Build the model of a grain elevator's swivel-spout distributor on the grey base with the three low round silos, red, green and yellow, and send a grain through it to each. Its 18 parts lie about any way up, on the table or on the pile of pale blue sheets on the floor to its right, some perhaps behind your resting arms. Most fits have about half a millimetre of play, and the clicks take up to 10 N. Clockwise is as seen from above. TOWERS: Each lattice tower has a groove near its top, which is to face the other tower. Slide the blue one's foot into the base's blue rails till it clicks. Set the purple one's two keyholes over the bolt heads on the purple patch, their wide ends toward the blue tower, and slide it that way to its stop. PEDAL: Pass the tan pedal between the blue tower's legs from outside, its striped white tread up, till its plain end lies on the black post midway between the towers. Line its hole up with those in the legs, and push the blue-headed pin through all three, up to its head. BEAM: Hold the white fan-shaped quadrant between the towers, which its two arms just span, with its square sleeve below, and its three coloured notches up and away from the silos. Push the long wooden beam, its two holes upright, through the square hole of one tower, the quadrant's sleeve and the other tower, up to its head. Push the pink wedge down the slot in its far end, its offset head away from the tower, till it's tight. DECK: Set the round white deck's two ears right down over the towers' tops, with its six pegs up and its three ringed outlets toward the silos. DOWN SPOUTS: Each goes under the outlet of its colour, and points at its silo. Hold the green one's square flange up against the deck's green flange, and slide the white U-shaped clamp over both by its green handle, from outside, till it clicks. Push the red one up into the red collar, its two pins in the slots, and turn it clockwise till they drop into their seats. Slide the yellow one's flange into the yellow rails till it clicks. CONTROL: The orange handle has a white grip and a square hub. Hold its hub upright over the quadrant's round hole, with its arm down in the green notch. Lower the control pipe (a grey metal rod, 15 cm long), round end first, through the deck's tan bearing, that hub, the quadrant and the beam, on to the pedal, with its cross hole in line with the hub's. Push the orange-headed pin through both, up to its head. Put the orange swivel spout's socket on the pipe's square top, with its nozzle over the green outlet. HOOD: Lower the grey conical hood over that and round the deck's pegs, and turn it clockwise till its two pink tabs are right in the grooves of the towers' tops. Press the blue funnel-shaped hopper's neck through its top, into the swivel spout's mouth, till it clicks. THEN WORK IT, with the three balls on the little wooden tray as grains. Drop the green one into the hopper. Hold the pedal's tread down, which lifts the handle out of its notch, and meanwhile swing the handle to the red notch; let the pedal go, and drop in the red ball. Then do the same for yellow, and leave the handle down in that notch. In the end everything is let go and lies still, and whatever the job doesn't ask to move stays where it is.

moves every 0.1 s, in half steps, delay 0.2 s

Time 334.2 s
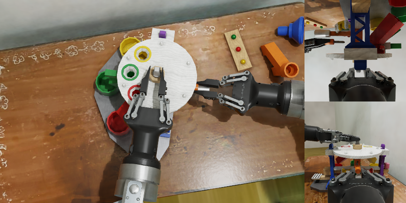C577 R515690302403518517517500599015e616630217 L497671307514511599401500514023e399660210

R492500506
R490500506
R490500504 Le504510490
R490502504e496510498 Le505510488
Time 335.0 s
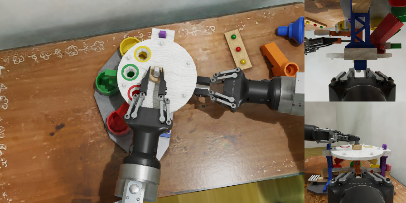C577 R511691303403518516516499599015e614632219 L497671307514511599401500514023e399661208

R502500502
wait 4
R500502500500502498490 L502500500502500500494
R498504498500504496490 L504500500502500500494
R496504496 L502502498500500500492
R494504496 L502502498500500500495
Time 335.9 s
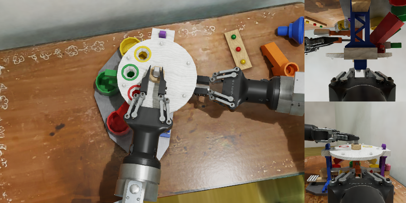C577 R510691304403519517517499599015e614632218 L497671307513510599401500513021e399661208

R496504498 L500502498500500500495
R494502498
R494502500
R492502498
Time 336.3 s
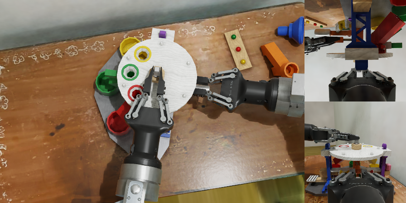C577 R510691303404520518518499598014e614632218 L497671307513510599401500514014e400662208

R492502498
R494502498 Le504508490
R494500498 Le504508490
R496500500
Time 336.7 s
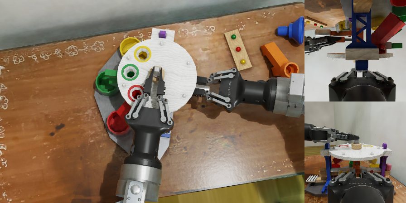C577 R509692303404520518518499598014e614632218 L497671307514510599401500514013e400662208

hold
hold
hold
hold
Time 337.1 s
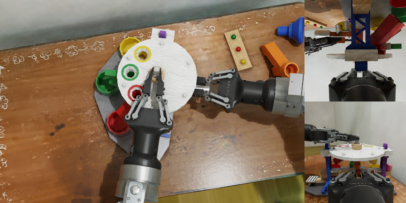C577 R508692303404520517518499598014e614632218 L497671307513510599401500513013e400662207

R498500500500498500490
R498500498
hold
R496500500
R494500500
R492500500
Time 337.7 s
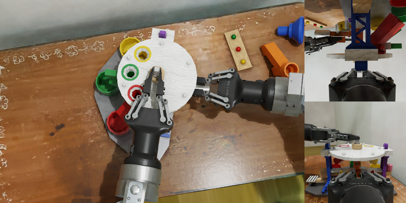C577 R508692303403520517517499599014e613632219 L497671307513510599401500513013e400662207

R492500500
R492500500
R490500500
R488500501
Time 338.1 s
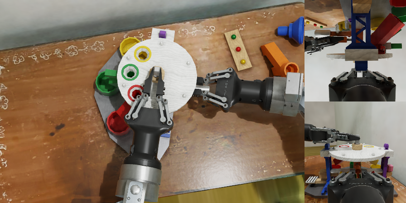C577 R507692303403520517517499599014e613633219 L497671307513510599401500513013e400662207

R488502501
R492502500
R492502500
R494502500
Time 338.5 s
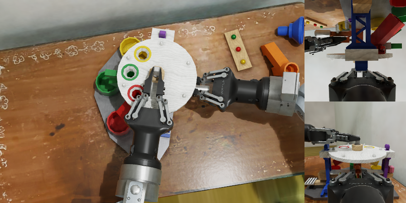C577 R505692304403520517517499599014e612633220 L497671307513510599401500513013e400662207

R494502500
R494502500
R494502500
hold
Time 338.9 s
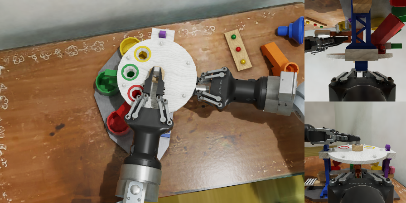C577 R504692304403520517517499599014e612633220 L497671307513510599401500513013e400662207

hold
hold
R496502500
R494502500
R492500500
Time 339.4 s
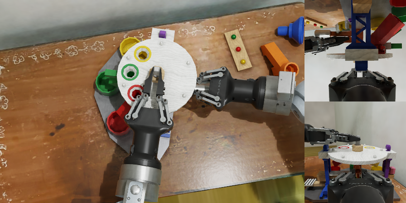C577 R504692304403520517517499599014e612633220 L497671307513510599401500513013e400662207

R492500500
R494502500
R496502500
hold
